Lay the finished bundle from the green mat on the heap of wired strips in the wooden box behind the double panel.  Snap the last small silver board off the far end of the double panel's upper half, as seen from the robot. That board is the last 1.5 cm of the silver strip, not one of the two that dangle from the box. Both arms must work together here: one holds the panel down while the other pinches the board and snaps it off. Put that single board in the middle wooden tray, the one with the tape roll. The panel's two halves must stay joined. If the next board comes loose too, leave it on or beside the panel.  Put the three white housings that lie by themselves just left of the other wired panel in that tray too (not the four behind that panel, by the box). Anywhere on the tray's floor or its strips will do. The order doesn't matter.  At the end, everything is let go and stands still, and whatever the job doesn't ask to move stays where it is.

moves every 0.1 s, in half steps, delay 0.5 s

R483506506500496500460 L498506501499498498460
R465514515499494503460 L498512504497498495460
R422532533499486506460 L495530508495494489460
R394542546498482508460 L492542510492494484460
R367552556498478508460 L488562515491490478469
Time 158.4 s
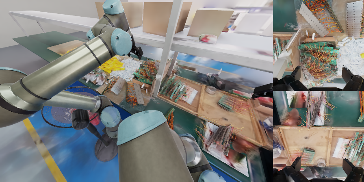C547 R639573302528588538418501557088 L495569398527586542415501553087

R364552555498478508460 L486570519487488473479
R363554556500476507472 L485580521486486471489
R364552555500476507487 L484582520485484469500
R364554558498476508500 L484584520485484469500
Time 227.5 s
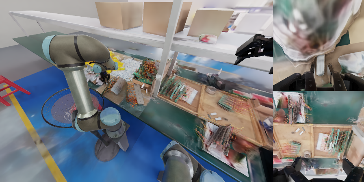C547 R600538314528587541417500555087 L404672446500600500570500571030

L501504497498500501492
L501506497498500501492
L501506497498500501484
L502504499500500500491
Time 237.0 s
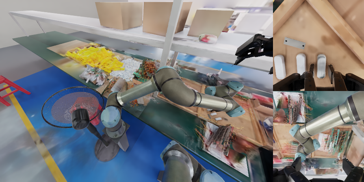C547 R600538314528587541417500555087 L672672353513599503481500598033

L422424500499500498540
L404434502500500500540
L397456501500500500530
L411466502500500500518
L437480502500500500506
L458484501
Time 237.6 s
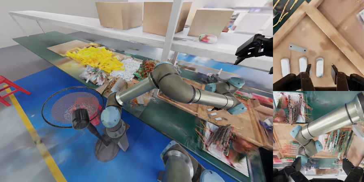C547 R600538314528587541417500555087 L666662353513599503481500598051

L482490502
L493494500
hold
hold
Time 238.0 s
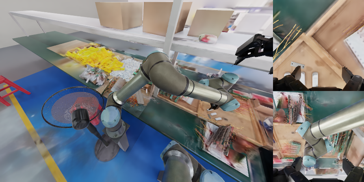C547 R600538314528587541417500555087 L649655353513599503481500598087

hold
hold
hold
hold
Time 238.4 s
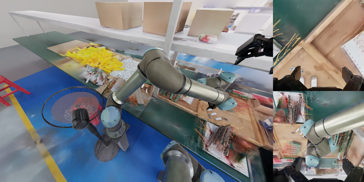C547 R600538314528587541417500555087 L645654353513599503480500598087

hold
hold
hold
hold
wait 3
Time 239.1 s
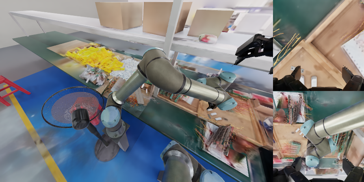C547 R600538314528587541417500555087 L645653353513599503481500598087

hold
hold
hold
hold
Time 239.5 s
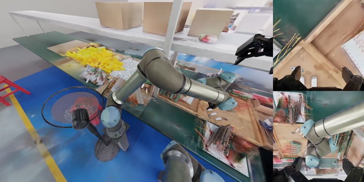C547 R600538314528587541417500555087 L645653353513599503481500598087

hold
hold
hold
hold
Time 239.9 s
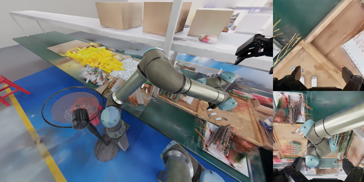C547 R600538314528587541417500555087 L645653353513599503481500598087

done
